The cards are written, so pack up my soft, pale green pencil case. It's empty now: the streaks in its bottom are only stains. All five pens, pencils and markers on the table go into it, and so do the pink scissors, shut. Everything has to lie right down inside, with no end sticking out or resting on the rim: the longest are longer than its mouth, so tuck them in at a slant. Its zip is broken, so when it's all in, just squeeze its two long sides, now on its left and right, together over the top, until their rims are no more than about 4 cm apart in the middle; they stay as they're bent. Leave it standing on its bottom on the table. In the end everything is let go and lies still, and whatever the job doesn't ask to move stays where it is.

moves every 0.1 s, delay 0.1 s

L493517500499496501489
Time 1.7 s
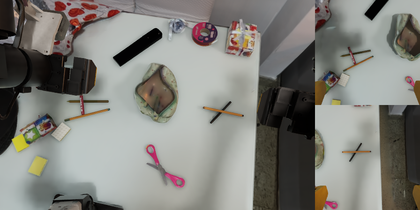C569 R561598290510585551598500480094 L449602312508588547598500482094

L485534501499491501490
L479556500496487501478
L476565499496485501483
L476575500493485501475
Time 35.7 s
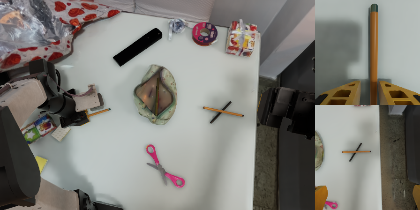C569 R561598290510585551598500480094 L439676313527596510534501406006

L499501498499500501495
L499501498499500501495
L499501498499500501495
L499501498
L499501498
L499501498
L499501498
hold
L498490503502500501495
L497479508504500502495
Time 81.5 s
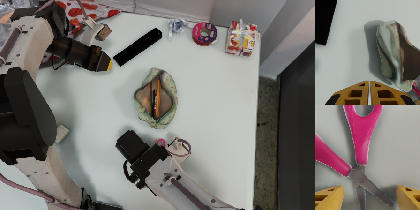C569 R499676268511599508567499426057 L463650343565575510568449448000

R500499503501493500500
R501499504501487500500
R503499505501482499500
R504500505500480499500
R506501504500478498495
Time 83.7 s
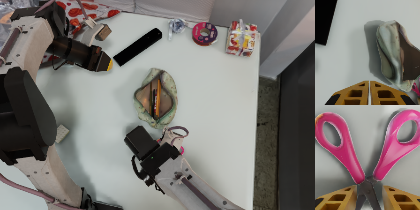C569 R501676272505599512593500463021 L463650343565575510568449448000

R501501500500500499485
R501501500500500499486
R501501500500500499486
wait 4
R499494502
R497487505501500500490
R495470507501499501490
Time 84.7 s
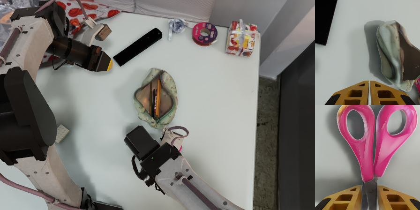C569 R501675271506599512593499463016 L463650343565575510568449448000

R492453512503498503490
R489435521505493505490
R488426526506488505490
R486438542504483504490
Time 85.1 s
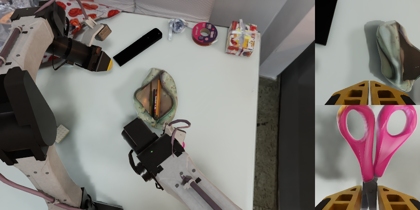C569 R502662272509599509594495466016 L463650343565575510568449448000

R485453554502480503490
R485475564499478502490
R486489567498477501490
R485494564498477502490
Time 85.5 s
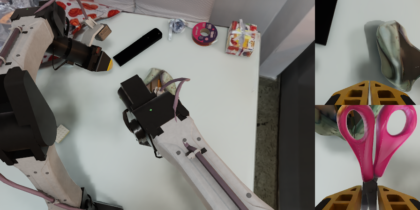C569 R499648291506599512598497480016 L463650343565575510568449448000

R486494560499478503490
R487492545501482504490
R489491533502485505490
R491491517501490504490
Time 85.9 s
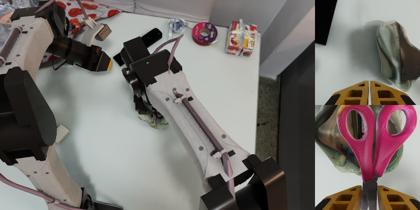C569 R497648309503599513600497498016 L463650343565575510568449448000

R492493510501494504490
R493497505500496503490
R494497504500498503490
R494497503499499503490
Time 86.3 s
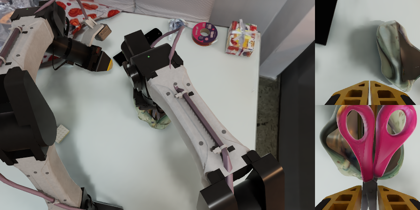C569 R496647311502599514600497504016 L463650343565575510568449448000

R494497503499499503490
R495498504
R497499502
hold
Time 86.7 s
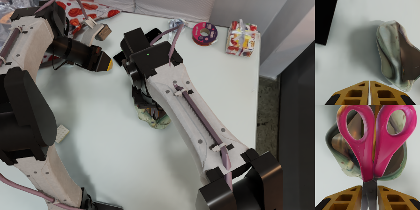C569 R495646312500599514600500504016 L463650343565575510568449448000

hold
hold
hold
hold
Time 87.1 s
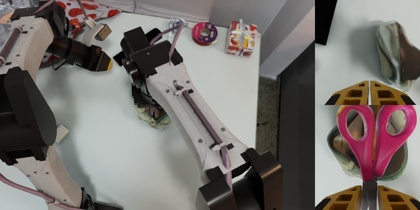C569 R495646312499599514600500505016 L463650343565575510568449448000

R501505496492500499490
R501511492484501499490
R500516492480501500490
R498518491478501501490
R497518493481501502490
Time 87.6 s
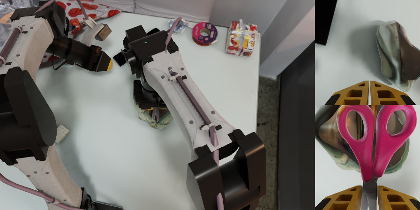C569 R496650309503600494600497503016 L463650343565575510568449448000

R495520495484500503490
R497528498489499502490
R498535500493498501490
R501528512501497500490
